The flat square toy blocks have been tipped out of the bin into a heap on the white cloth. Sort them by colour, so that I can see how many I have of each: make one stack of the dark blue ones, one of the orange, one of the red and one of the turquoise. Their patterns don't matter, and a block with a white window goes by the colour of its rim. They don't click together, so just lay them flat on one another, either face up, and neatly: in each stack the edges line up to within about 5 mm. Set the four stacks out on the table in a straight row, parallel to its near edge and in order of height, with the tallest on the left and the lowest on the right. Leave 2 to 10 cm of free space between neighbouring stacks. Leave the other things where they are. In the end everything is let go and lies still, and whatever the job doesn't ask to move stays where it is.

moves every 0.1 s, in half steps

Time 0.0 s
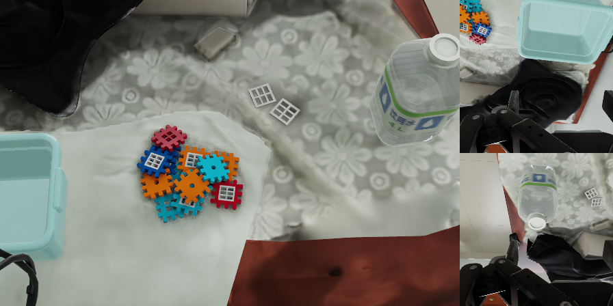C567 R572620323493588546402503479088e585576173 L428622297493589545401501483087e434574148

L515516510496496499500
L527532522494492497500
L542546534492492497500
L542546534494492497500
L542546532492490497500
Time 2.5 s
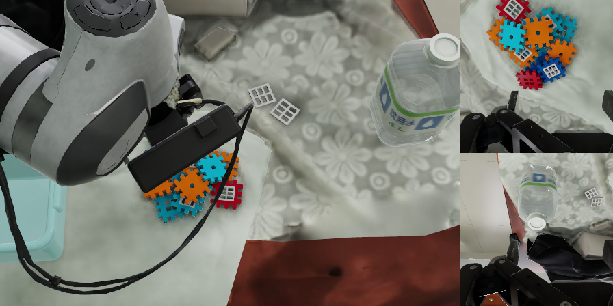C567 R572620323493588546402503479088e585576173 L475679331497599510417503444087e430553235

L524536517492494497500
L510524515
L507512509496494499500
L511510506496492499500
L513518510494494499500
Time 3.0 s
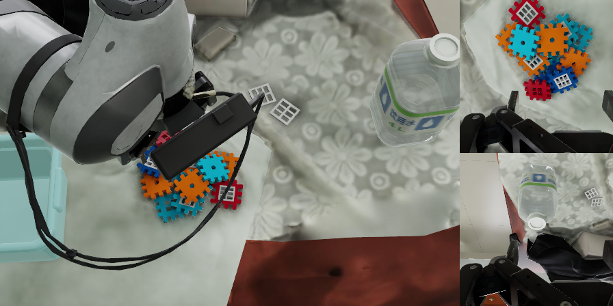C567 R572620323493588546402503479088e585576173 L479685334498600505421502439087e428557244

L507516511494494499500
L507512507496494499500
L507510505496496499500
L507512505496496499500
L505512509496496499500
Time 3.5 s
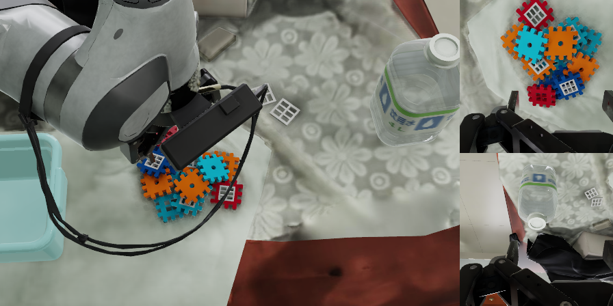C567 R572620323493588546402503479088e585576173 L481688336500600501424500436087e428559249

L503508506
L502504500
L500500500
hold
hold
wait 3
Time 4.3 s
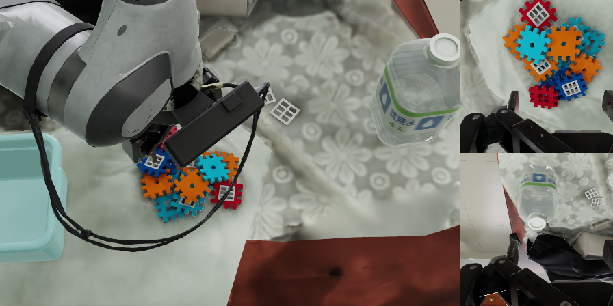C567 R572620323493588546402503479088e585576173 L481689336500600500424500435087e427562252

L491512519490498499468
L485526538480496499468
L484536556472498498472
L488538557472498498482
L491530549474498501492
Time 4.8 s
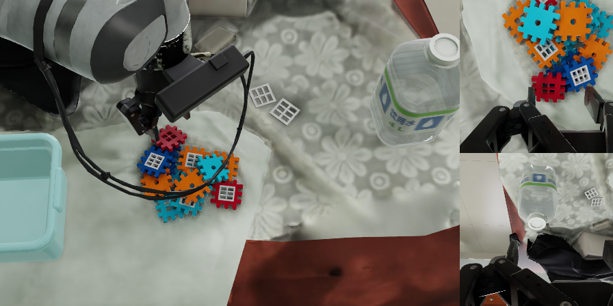C567 R572620323493588546402503479088e585576173 L477697346500598481426487434055e425573266

L490528543474498501500
L497526524476498499500
L501524510476498499500
L503530494486498498500
L504540488494500499500
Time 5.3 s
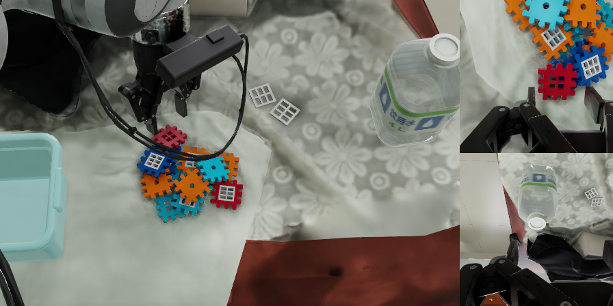C567 R572620323493588546402503479088e585576173 L475705349500593464427475436055e427588277

L502538484
L501528490
L501516496
L501512496
L502508498
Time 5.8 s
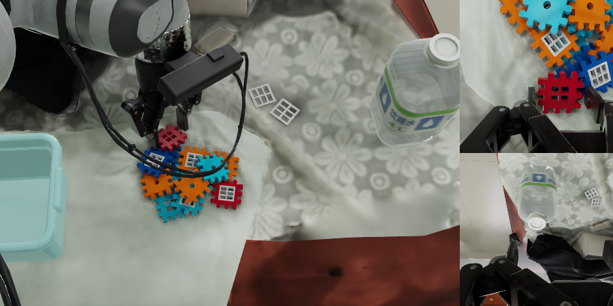C567 R572620323493588546402503479088e585576173 L475710347499593464427475436055e427589278

L502504500
L502504500500500498460
L502504500500500498460
L502502500500500498460
L500502500500500498460
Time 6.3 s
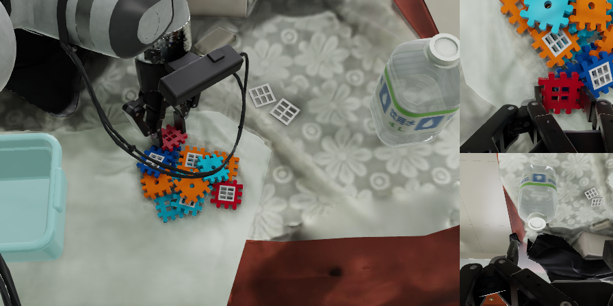C567 R572620323493588546402503479088e585576173 L476710347500593464427475436043e427589278

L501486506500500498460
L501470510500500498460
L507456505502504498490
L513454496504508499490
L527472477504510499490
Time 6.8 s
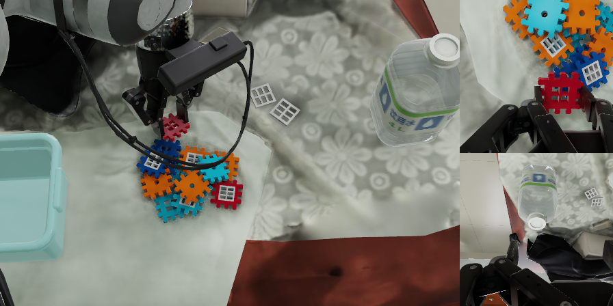C567 R572620323493588546402503479088e585576173 L478703348500594466424478439043e427585276

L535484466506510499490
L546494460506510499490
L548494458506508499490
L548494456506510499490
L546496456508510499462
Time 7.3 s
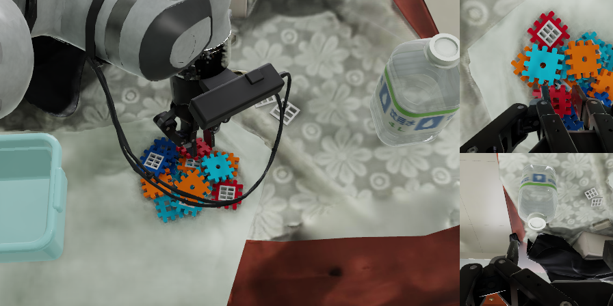C567 R572620323493588546402503479088e585576173 L490701337499596472418482445023e430579271

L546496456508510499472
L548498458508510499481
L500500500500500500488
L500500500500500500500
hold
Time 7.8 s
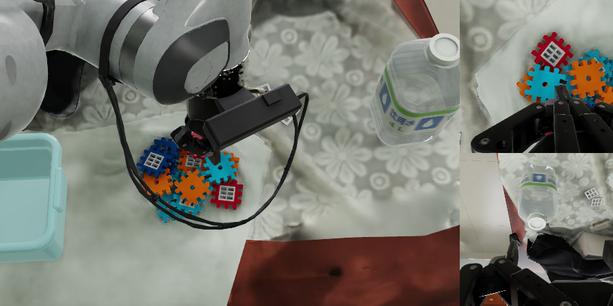C567 R572620323493588546402503479088e585576173 L495701333498597475416485449000e432575268

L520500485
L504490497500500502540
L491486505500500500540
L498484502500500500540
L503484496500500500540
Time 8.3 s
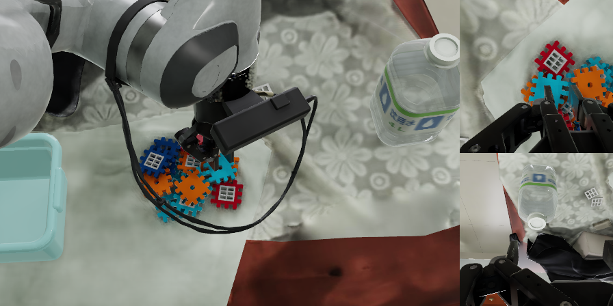C567 R572620323493588546402503479088e585576173 L497699332498597475415485449027e433574267

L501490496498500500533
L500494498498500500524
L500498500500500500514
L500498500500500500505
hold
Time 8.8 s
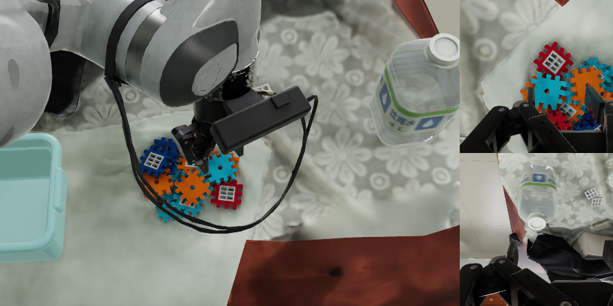C567 R572620323493588546402503479088e585576173 L497698332498597475415485449056e433573265

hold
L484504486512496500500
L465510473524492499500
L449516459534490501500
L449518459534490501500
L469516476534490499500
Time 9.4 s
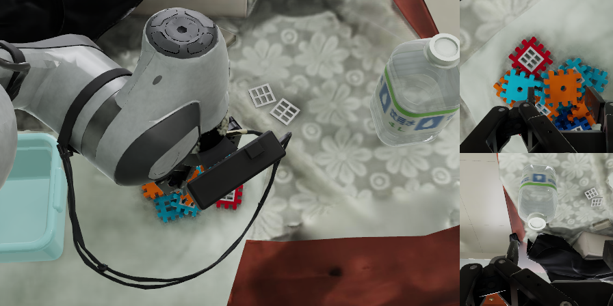C567 R572620323493588546402503479088e585576173 L488701325500600498419499441056e432563254

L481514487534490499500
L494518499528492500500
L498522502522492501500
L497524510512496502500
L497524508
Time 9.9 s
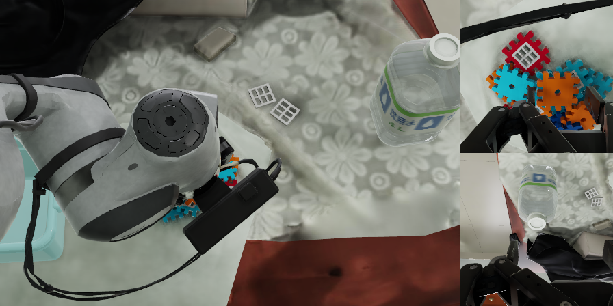C567 R572620323493588546402503479088e585576173 L486705324499599517423510437056e435561250

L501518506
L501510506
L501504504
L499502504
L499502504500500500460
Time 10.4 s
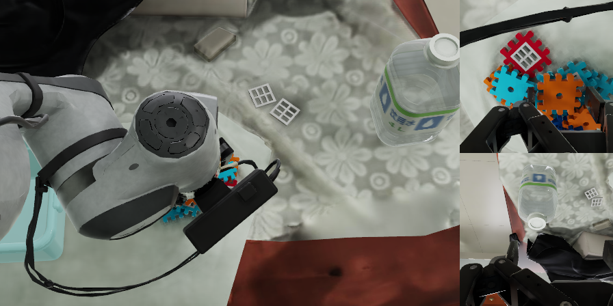C567 R572620323493588546402503479088e585576173 L486708325499599517423510437054e435562252

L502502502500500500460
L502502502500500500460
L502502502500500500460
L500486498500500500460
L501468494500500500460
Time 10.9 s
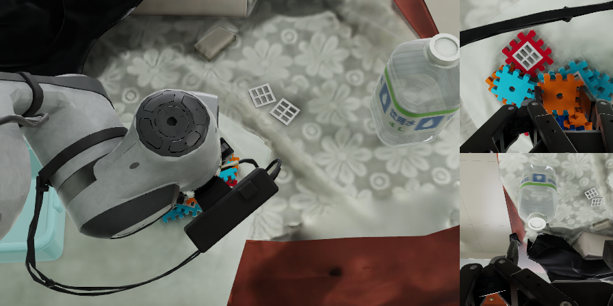C567 R572620323493588546402503479088e585576173 L486706325499598517423511437043e435562252

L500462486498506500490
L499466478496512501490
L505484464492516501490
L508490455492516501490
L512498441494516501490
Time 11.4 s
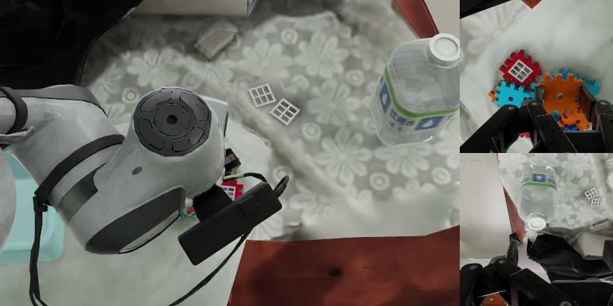C567 R572620323493588546402503479088e585576173 L488701317500599513416507447043e434557244

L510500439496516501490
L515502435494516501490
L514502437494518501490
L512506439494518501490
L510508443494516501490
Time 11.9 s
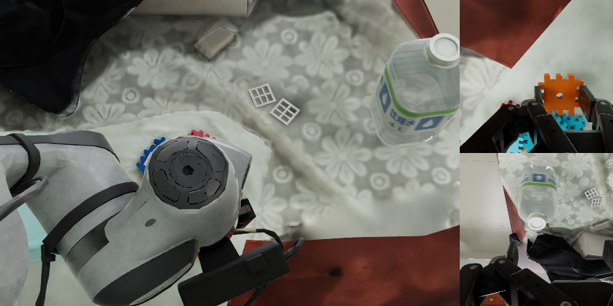C567 R572620323493588546402503479088e585576173 L492702301500600508408503461043e436555238

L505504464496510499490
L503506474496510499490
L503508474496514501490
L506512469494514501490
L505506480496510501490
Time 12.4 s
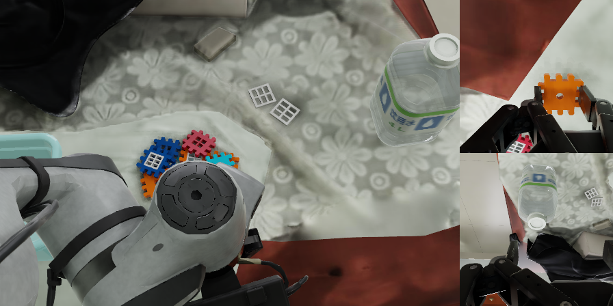C567 R572620323493588546402503479088e585576173 L493704294500600504404501472043e437554238

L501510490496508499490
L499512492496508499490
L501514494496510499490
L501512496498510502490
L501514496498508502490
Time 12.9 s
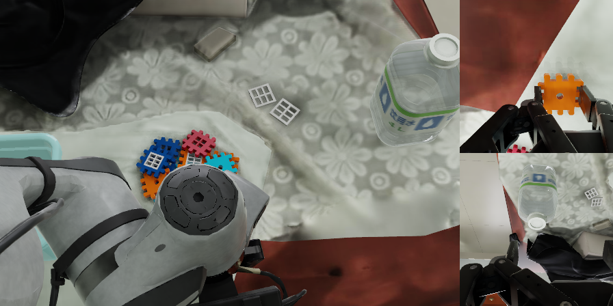C567 R572620323493588546402503479088e585576173 L494708291500600501402500480043e436556240

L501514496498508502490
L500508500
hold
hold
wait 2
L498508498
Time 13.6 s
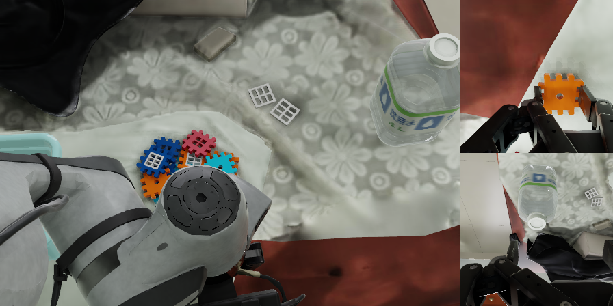C567 R572620323493588546402503479088e585576173 L494709291499600500402500483043e437557243

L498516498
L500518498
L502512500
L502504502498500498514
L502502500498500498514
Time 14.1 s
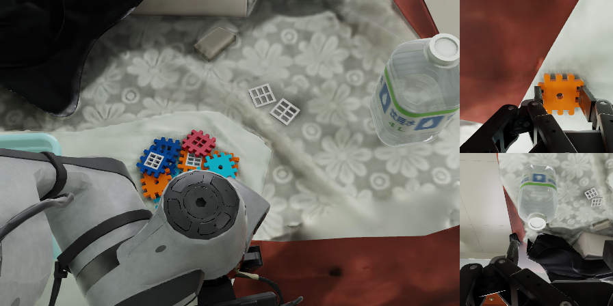C567 R572620323493588546402503479088e585576173 L493712291500600500401500483046e437558244

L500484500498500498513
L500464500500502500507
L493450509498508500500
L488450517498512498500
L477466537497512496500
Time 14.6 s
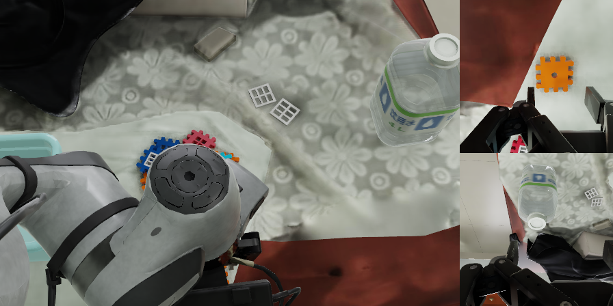C567 R572620323493588546402503479088e585576173 L492702295501600500401501489056e435554238

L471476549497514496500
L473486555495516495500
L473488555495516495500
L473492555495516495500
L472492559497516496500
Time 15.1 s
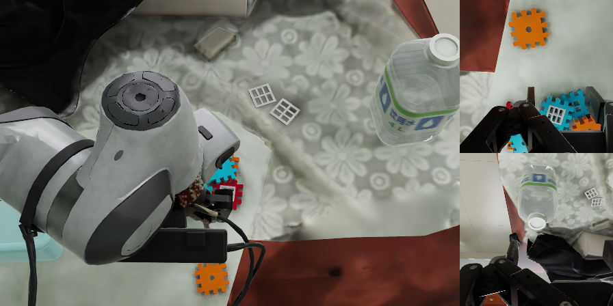C567 R572620323493588546402503479088e585576173 L484699310504600497400505504056e430555241

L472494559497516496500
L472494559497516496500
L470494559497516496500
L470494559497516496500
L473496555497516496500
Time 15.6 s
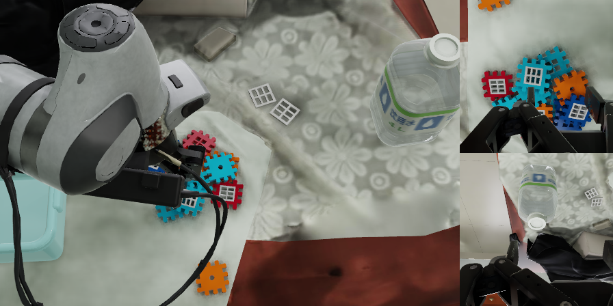C567 R572620323493588546402503479088e585576173 L476697324507600494402508517056e425559248

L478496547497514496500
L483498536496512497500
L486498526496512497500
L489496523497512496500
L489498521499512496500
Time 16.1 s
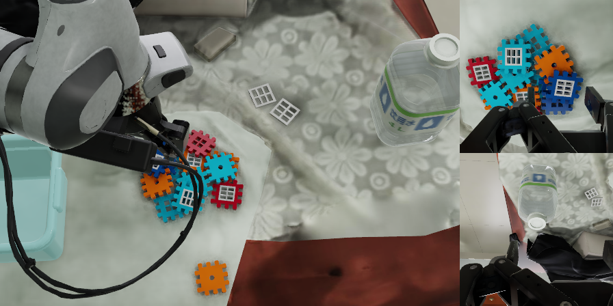C567 R572620323493588546402503479088e585576173 L471696334510599491405512530056e420563254

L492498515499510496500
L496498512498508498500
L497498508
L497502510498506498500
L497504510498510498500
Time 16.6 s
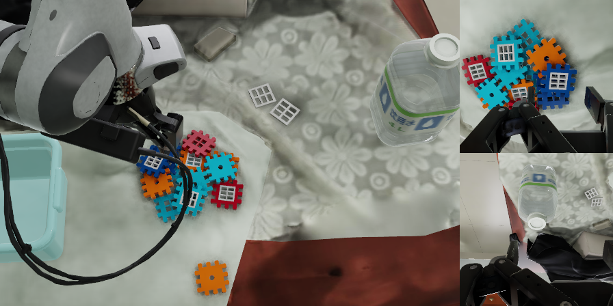C567 R572620323493588546402503479088e585576173 L470696337511599489408514536056e418564256

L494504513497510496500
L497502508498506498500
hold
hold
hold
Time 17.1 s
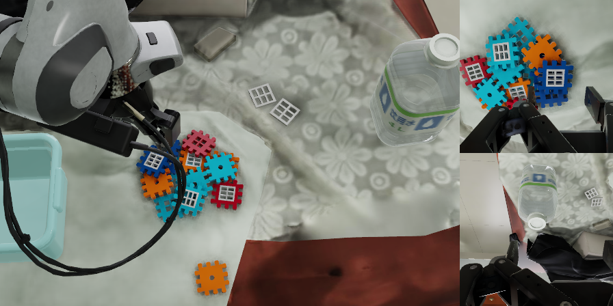C567 R572620323493588546402503479088e585576173 L469697338511599488410515540056e417566258

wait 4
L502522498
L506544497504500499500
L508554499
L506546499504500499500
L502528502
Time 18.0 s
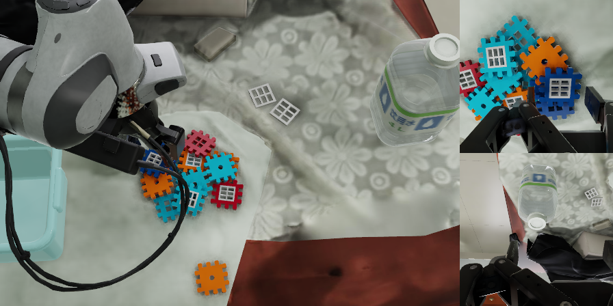C567 R572620323493588546402503479088e585576173 L471706337513599490410516540056e417569261

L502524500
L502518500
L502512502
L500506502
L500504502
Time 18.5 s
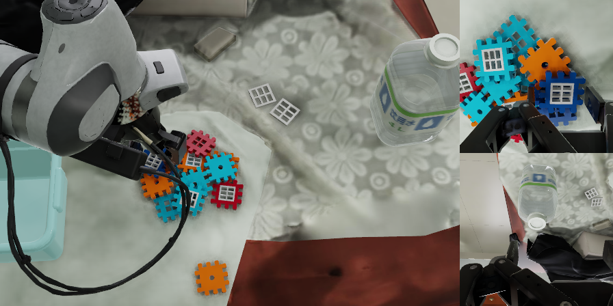C567 R572620323493588546402503479088e585576173 L471709337513599490410516540056e417570263

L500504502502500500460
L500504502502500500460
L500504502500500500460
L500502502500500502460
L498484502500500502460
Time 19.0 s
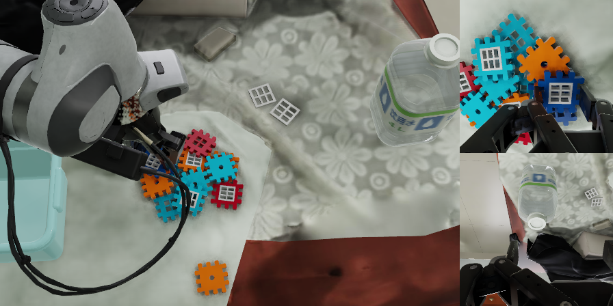C567 R572620323493588546402503479088e585576173 L471709337512599491410515540043e417570263

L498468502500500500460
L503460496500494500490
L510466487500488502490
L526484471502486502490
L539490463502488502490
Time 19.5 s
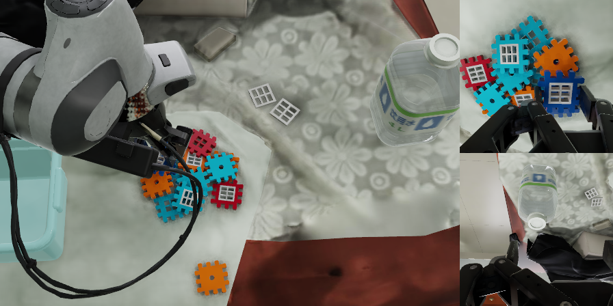C567 R572620323493588546402503479088e585576173 L474702334511599492406513533043e420566258

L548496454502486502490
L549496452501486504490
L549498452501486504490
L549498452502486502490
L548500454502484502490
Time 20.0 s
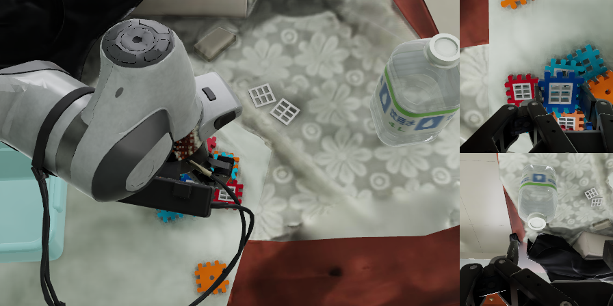C567 R572620323493588546402503479088e585576173 L488702321509599494403510520043e428562253

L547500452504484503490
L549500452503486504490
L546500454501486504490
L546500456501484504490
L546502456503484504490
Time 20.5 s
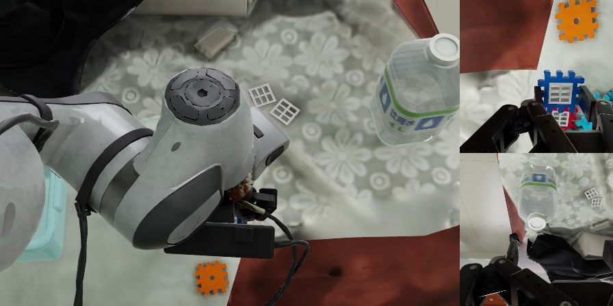C567 R572620323493588546402503479088e585576173 L501702309506600497400506506043e435560249

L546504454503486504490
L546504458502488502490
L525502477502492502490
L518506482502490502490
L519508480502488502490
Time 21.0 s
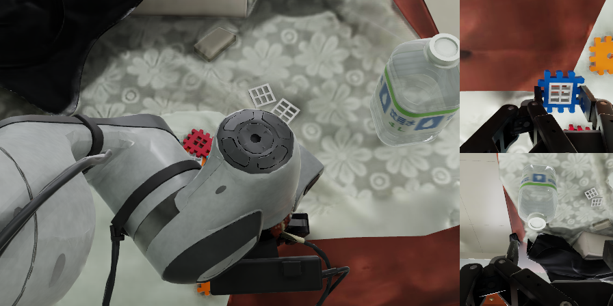C567 R572620323493588546402503479088e585576173 L510703300503600498400503496043e440560247

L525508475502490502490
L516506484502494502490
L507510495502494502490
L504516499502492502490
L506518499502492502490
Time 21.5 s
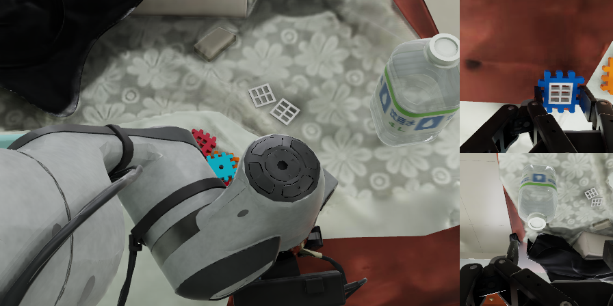C567 R572620323493588546402503479088e585576173 L513706296501600499401501488043e444561247

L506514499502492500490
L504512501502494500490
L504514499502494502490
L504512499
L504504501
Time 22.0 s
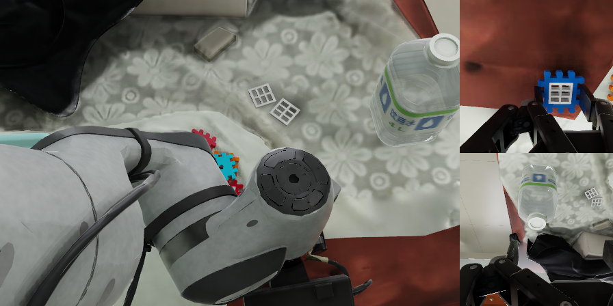C567 R572620323493588546402503479088e585576173 L514709296500600500401500484043e446562249

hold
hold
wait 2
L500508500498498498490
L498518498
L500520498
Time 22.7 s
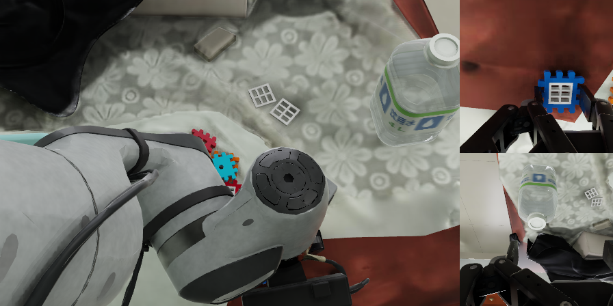C567 R572620323493588546402503479088e585576173 L514711296500600500402500482043e446563250

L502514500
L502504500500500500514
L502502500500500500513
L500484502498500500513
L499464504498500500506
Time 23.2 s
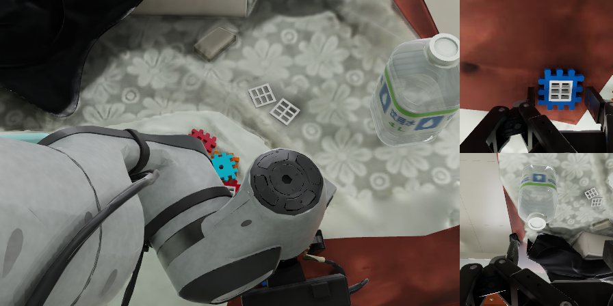C567 R572620323493588546402503479088e585576173 L514710296501600499402501483056e446563250

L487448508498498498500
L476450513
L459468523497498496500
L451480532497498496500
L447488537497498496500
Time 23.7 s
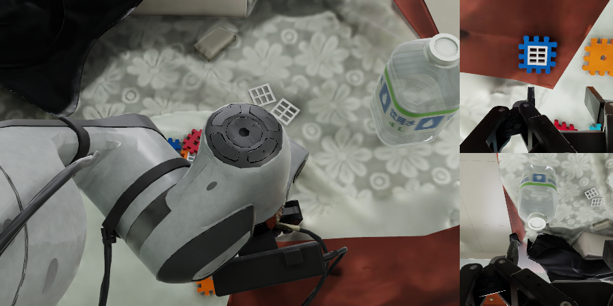C567 R572620323493588546402503479088e585576173 L506701302503600499402503481056e440558244

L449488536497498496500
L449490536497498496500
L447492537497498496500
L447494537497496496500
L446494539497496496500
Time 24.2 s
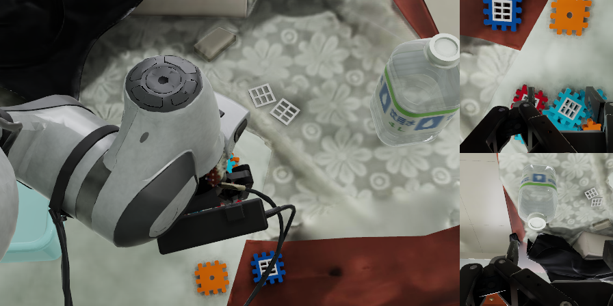C567 R572620323493588546402503479088e585576173 L490699314507600497403506477056e434557244

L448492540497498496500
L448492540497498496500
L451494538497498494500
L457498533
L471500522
